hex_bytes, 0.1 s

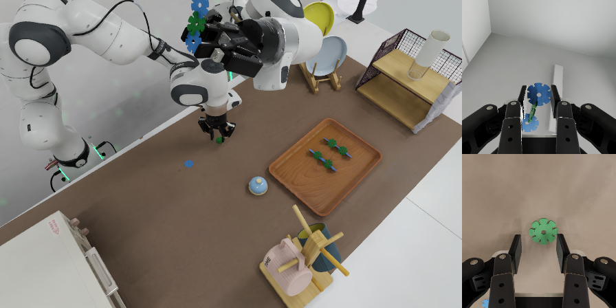R -57 934 697, 0 100 -2, 97 -1 -26, 41. L -51 271 374, -65 -45 -61, 59 22 -78, 32. Camera 957, 0 83 55, 100 1 0

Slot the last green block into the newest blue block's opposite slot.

8067FF80180080080086F800800800800800800FF0
